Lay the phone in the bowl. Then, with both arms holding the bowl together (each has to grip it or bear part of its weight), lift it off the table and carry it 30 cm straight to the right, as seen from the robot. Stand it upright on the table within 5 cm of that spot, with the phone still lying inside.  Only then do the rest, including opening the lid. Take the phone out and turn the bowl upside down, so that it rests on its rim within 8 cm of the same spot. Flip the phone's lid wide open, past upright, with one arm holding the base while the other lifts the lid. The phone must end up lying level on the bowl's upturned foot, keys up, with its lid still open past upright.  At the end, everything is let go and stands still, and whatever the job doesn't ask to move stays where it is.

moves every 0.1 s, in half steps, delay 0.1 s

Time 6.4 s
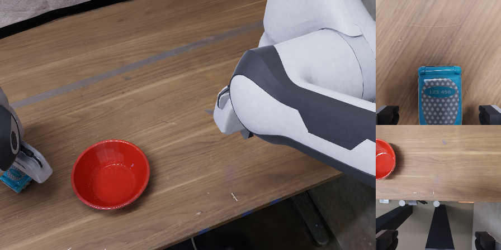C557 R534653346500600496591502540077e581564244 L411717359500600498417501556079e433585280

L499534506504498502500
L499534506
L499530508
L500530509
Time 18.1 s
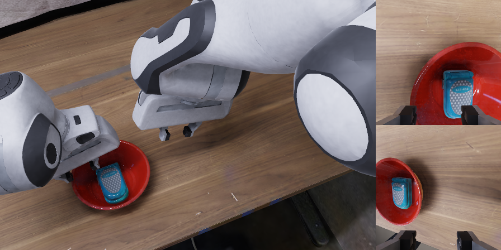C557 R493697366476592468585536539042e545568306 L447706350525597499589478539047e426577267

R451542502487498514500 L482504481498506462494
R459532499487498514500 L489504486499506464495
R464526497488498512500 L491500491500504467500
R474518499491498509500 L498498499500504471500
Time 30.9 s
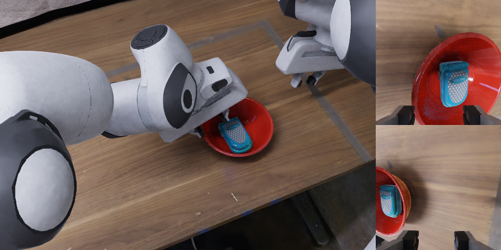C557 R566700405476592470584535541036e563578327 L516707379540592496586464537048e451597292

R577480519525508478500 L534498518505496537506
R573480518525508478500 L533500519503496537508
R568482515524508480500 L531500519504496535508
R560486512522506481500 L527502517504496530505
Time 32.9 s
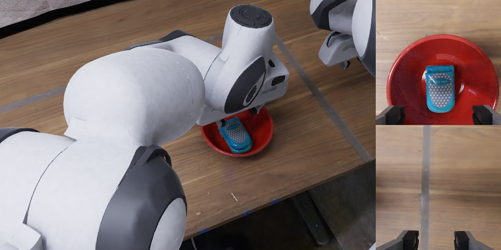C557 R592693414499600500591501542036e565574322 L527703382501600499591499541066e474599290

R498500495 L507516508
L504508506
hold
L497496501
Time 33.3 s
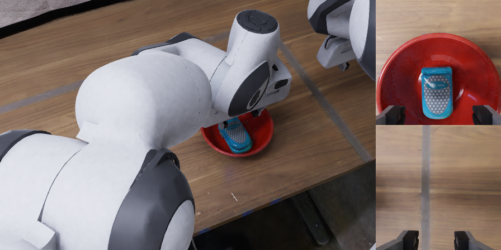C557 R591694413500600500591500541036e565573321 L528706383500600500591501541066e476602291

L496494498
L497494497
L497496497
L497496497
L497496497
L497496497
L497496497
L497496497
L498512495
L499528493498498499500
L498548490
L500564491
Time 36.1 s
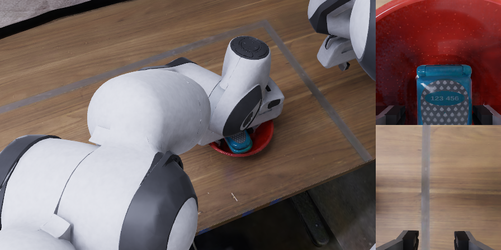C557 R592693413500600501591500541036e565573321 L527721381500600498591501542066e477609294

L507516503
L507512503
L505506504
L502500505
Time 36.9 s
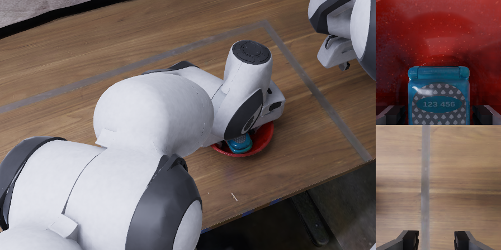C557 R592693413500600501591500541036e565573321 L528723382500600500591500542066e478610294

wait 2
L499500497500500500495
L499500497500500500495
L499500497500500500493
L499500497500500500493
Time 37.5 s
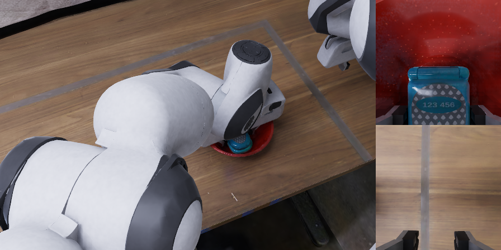C557 R592694413500600501591500541036e565574321 L528723382500600500591500542056e478610294

L499500497500500500493
L499500497500500500493
L499500497500500500495
L499500497500500500495
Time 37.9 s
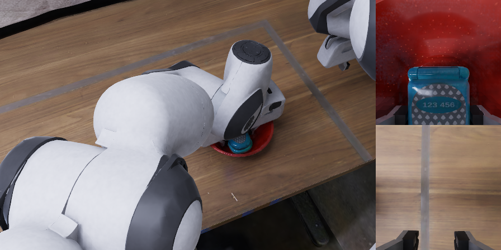C557 R592694413500600501591500541036e565574321 L528723382500600500591500542052e478610294

L499476497500500500506
L499452497
L499422497
L499394497
L499388493
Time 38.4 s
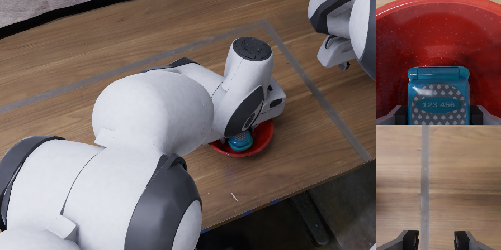C557 R592694413500600501591500541036e565574321 L528719383500600501591500542052e478608293

L479390484
L459398475
L459430470
R482500492499500497500 L438452463495500496500
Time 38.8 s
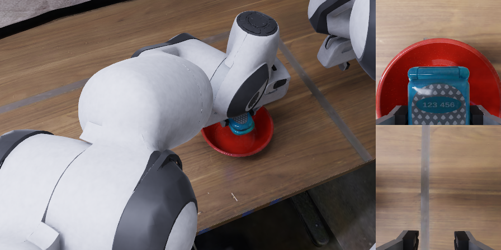C557 R592694413500600501591500541036e565574321 L527706384498600502591501542052e476601290

R464502483501500494500 L423470456494500495500
R446502478503502493500 L411478453494502495500
R423504465505504489500 L407480453496504494500
R411502455508504488500 L409478454497504492500
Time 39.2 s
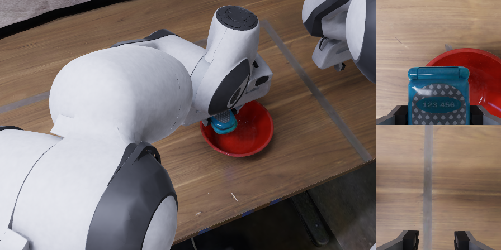C557 R588694413503600500591498541036e563573321 L516703382497600500590503544052e471595288

R404498445508504486500 L411476453499504493500
R422492449509504491500 L432476456499504493500
R425490446510504492500 L432476456499504493500
R428490445510504492500 L429476457499504493500
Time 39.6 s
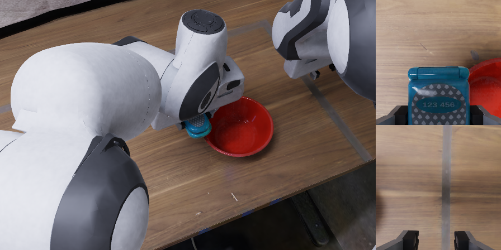C557 R575696409510600501591491541036e558572318 L503703379497600500590503544052e465590286

R423492443510506492500 L421476456500504491500
R433492450510504493500 L432478461500504491500
R426492449510504493500 L429478459500504491500
R425492448508504493500 L427478458500504491500
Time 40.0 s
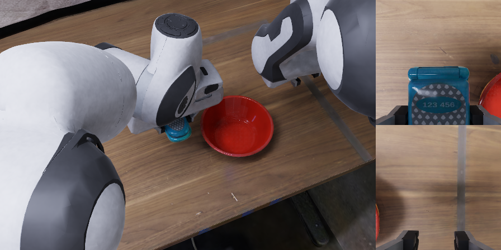C557 R564696404516599504590484540036e554570314 L492702377496600500590503544052e461586283

R419494446509506491500 L421478457500504491500
R430494451509504495500 L434478461500502491500
R429496448509504495500 L430478462499502493500
R427496447509504495500 L428478461499502493500
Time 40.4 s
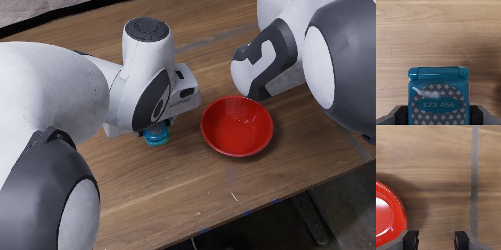C557 R552697400522597506589478539036e550569311 L481702374497600500590503543052e457583281

R422496445510504493500 L422478460501502492500
R433494450507504494500 L434478461501502492500
R431494449507504494500 L430478460501502492500
R429494448505504494500 L429478459501502492500
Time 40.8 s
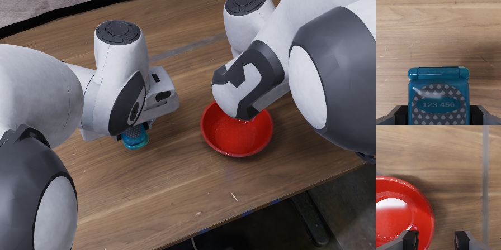C557 R541697395527596509588472537036e546568308 L470702372497600499590503543052e453581279

R424494446506506492500 L422478460501502492500
R435494451505504494500 L435478464501502492500
R433494450505504494500 L433478463501502492500
R429494453505504494500 L431478462501502492500
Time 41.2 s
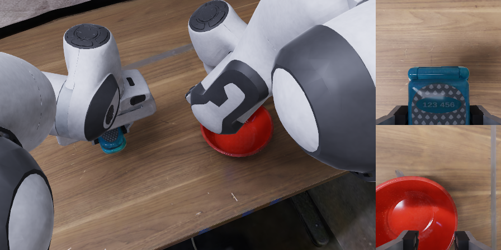C557 R530698390532594511587466536036e542568306 L459701369497600499590503543052e449579276

R423494452506506492500 L423480461501502494500
R433494459505504494500 L436480462502502495500
R428496461506504492500 L431480462503502493500
R427500463507504490500 L430480462503502493500
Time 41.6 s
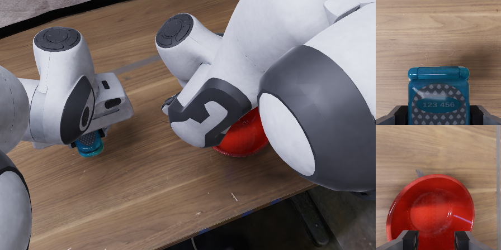C557 R519698384536592513586462534036e539568303 L448701366497600498590503543052e446577275

R426504464507504490500 L428480461503502493500
R438508472504504491500 L440480464503500493500
R454520479505504489500 L449480468503500493500
R470530489505504489500 L461480469503502493500
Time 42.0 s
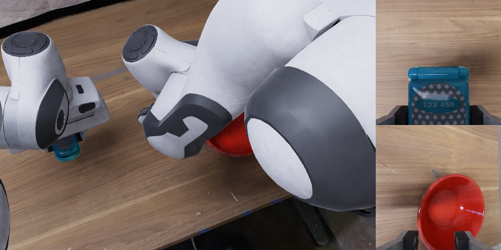C557 R509697379540591514584458533036e536569301 L436701364497600498590503543052e443576273

R479534493507504490500 L467480472503502493500
R483534494507504490500 L472480474503502493500
R485528493506502492500 L477482474503502493500
R489524495504502491500 L487482476503502493500
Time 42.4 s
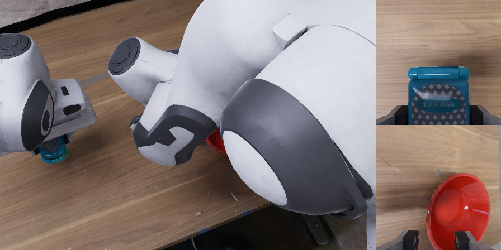C557 R507701378544588515583453531036e531572302 L431700362497600498590503543052e441576272

R491522496504502491500 L495482478503502493500
R495522498506502492500 L502482481503502493500
R495522498506502492500 L505482480503502493500
R497520497505502494500 L505482480503502493500
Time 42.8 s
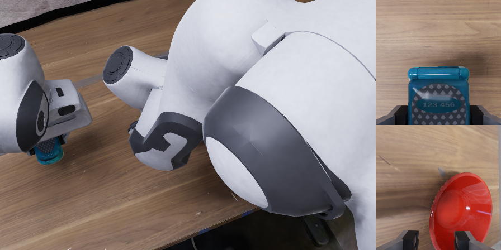C557 R506704378548586516581450530036e528574302 L429700362498600498590503543052e440576271

R495516496504502495500 L505482480503502493500
R495510496 L504484482504502495500
R495504496 L499486487
R495502496 L500492491
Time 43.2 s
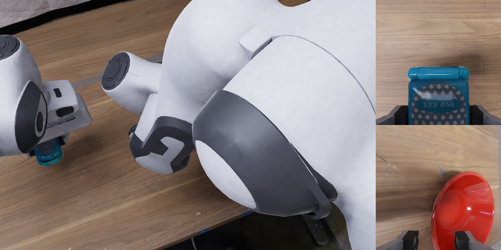C557 R506706378549585517580448530036e526575303 L430698360500600499591500542052e441574270

R495502496
R495502496 L499504502
L499506506
L499506506
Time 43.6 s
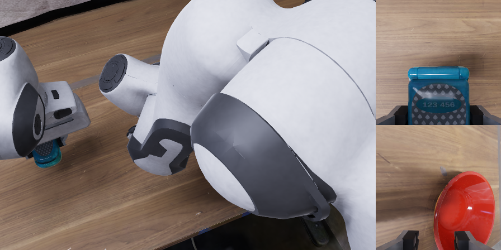C557 R505706377550585517580447529036e526575303 L430697359500600500591500542052e441573268

L499506506
R504500502 L499506506
L499506506
L499506506
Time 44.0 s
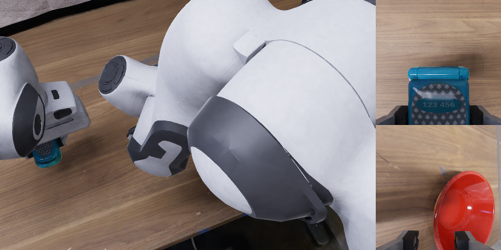C557 R506706377550585518580447528036e525576302 L430697359500600500591500542052e441573268

L499506506
L499506506
R505514502 L499506506
R511526505 L499506506
R513526506 L499504506
R515532507 L499502506
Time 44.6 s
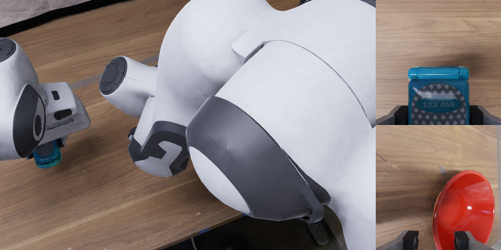C557 R506707377551584518580446528036e524576303 L430698359500600500591500542052e441573268

R515532507 L499500506
R514530508 L500498504
R512526508
R512524508
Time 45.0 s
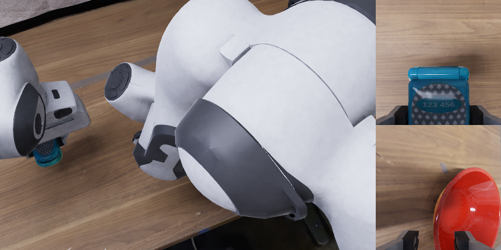C557 R508711378551584518579446529036e522578304 L429698360500600500591500542052e441574269

R510518507
R510518507
R510518507
R508516506
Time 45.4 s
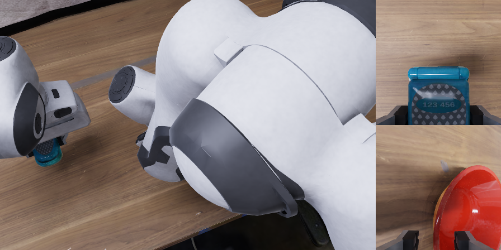C557 R510714378551584518579446529036e521580305 L429698360500600500591499542052e441574269

R506514505
R503510503
R502506505
R500504504
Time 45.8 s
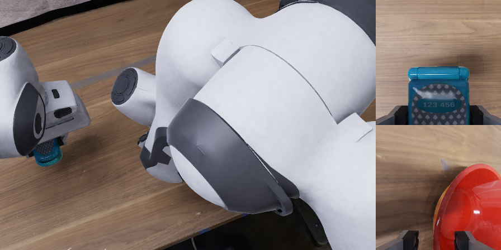C557 R510715379551584518579446529036e521580306 L429698360500600500591500542052e441574269

R500504504
R501504503
R502504501
R501504498
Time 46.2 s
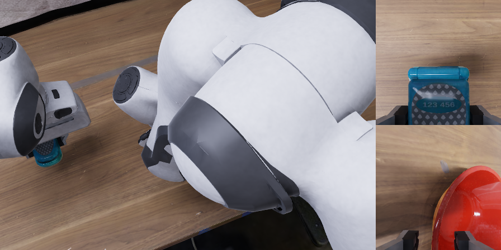C557 R511715379550585518580447528036e521580306 L429698360500600500591500542052e441574269

R498504495
R498502495
R498500495
hold
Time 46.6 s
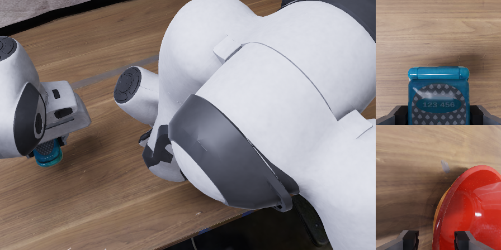C557 R510716379550585518580447528036e521580307 L430698360500600500591500542052e441574269

hold
hold
hold
R503498499500500500464
R503498499500500500464
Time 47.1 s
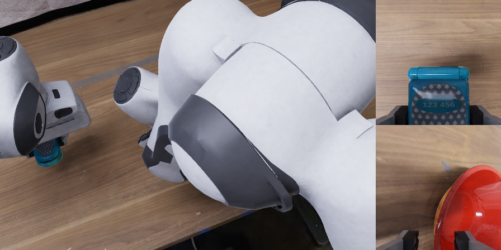C557 R510716379550585518580447528028e521580307 L430698360500600500591500542052e441574269

R501498498500500500480
R501498498500500500493
R501498498500500500493
R501498498500500500493
R501486498
R501474498
R503456499491502509493
R507440499484502517493
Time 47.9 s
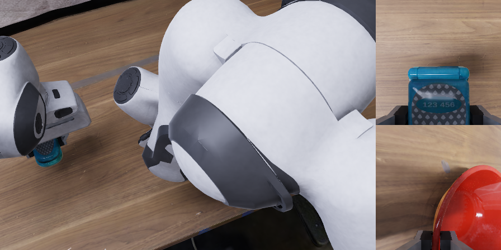C557 R510715379550585518580447528007e522580307 L430698360500600500591500542052e441574269

R512428499474502528493
R514424493466504537493
R515428491460504544493
R514432489460504545493
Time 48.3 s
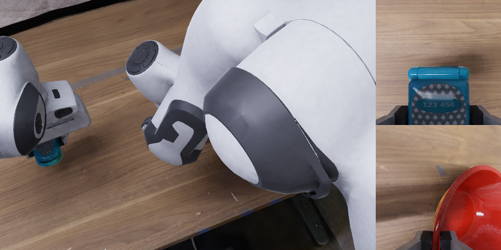C557 R512708381539592509586460532007e530575307 L430698360500600500591500542052e441574269

R510440487461506546493
R507448485464506545493
R502452486464506545493
R501456487466506546493
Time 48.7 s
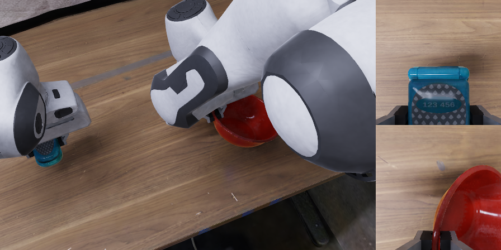C557 R515700381519598491593485533007e541570307 L430698360500600500591500542052e441574269

R498456490467508549493
R497456497471508550493
R493456501472508551493
R492456503474508552493
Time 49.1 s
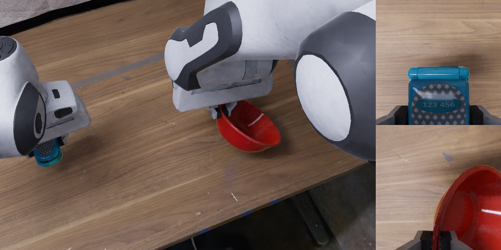C557 R518696380497597475595510528007e548568308 L430698360500600500591500542052e441574269

R489458506478510554493
R488458508480510554493
R488458508482510555493
R487456509483510556493
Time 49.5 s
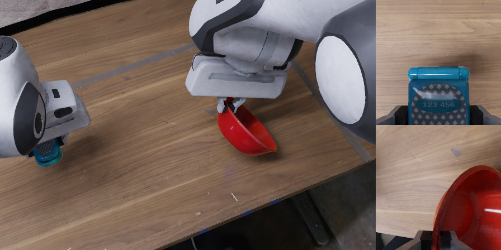C557 R520692380474590465592534519007e552567309 L430698360500600500591500542052e441574269

R486454511487510558493
R487456514491510559493
R486460516492512560493
R488464517494512561493
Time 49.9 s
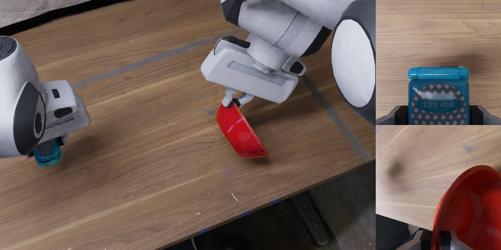C557 R521687379451578461582557510007e556567310 L430698360500600500591500542052e441574269

R489470519496510562493
R488478521498510563493
R489486524500510564493
R490492526502510564493
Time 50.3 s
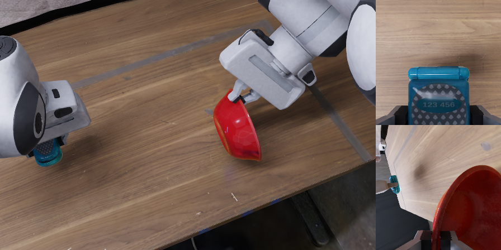C557 R523683379430560461565576502007e560568313 L430698360500600500591500542052e441574269

R490498531504508563493
R491500533506508564493
R491510535508508565493
R492520536508506565493
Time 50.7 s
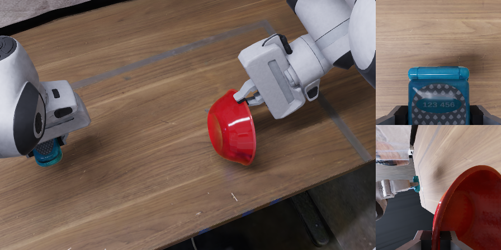C557 R524683378415539463542591499007e563572319 L430698360500600500591500542052e441574269

R491518535508506550493
R490522537507506543493
R488516536508506536493
R484510535508504535493
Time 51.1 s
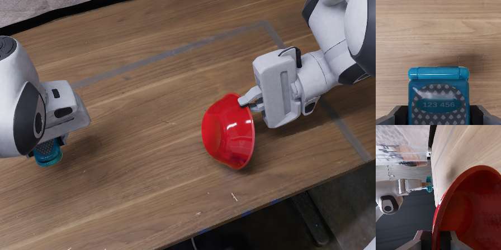C557 R526687379409521465523597498007e566579328 L430698360500600500591500542052e441574269

R486508535509504533493
R489508534510506531493
R489504534510506526493
R490506533510508522493
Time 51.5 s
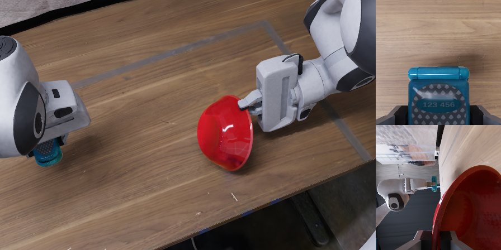C557 R526690379407512464513599498007e567584333 L430698360500600500591500542052e441574269

R488508532510508518493
R486508531509506513493
R484506530509506513493
R485506528510506511493
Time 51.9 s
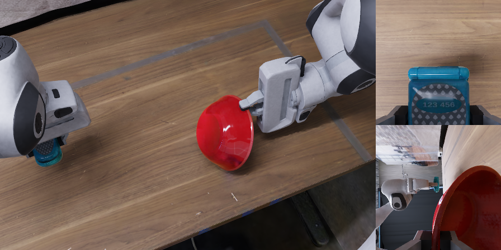C557 R526690380407509464510599498007e568586335 L430698360500600500591500542052e441574269

R483504527508506510493
R486504526508506510493
R486504526508506510493
R487504523507506510493
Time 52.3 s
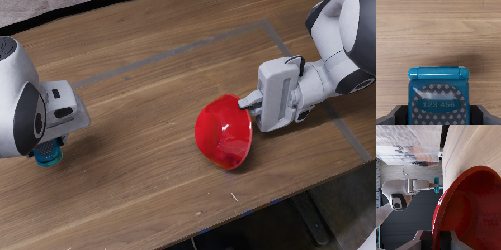C557 R526691381407508465509600499007e568586335 L430698360500600500591500542052e441574269

R493502516506504507493
R496500509
R498498504
hold
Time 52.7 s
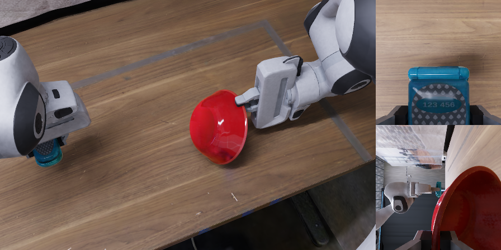C557 R524691383406505467505600502007e568588337 L430698360500600500591500542052e441574269

hold
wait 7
R510502502501500494509 L500500500500498500509
R520508505503500488500
R531516510505500478500
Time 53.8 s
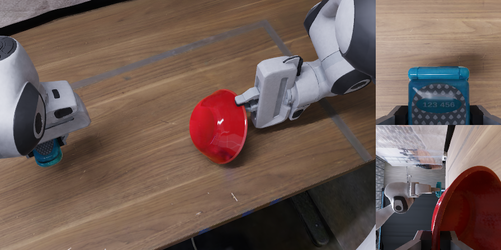C557 R524691383406505467505600502007e568588337 L429698360500600500591500542052e441574269

R541524512510500469500
R550532512511498461500
R551536508512496455500
R552542506514494449509
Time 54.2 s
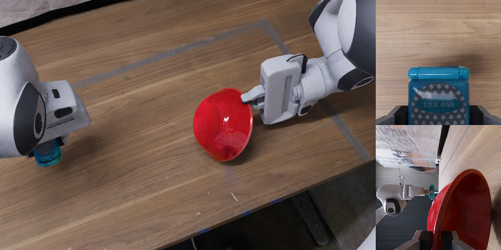C557 R529694386406515470514599506010e568587336 L430698360500600500590500543052e441574269

R551548503513494447500
R547548499512496449526
R539546496511496452525
R530542487508494458534
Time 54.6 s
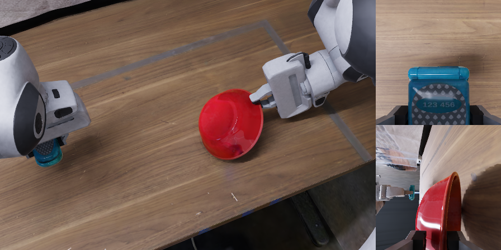C557 R535700390411537473535593514028e566585334 L430698360500600500590500543052e441574269

R524536485506494463518
R519530482505494465526
R517528481504496467516
R512526479504496467518
